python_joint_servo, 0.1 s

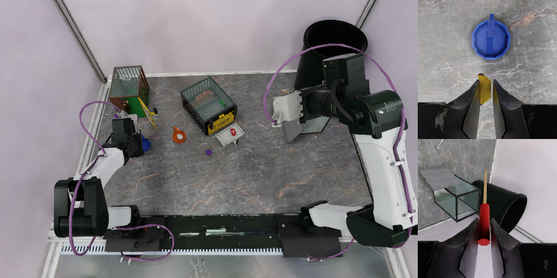R joints 18 72 106 -79 -6 -86, 267 -236 401, 65 33 -69, 68 16 72, 14. L joints 1 74 35 -14 -4 -3, 294 322 66, 60 9 -79, 11 -99 -3, 14. Camera -176 1 949, 50 4 -86, 0 -100 -4
right.servo_j([0.321, 1.253, 1.853, -1.379, -0.104, -1.507])
right.gripper.move(0.014)
left.servo_j([0.022, 1.286, 0.611, -0.245, -0.069, -0.051])
left.gripper.move(0.014)

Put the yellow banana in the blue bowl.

right.gripper.move(0.000)
left.servo_j([0.033, 1.306, 0.587, -0.135, -0.029, -0.036])
left.gripper.move(0.000)
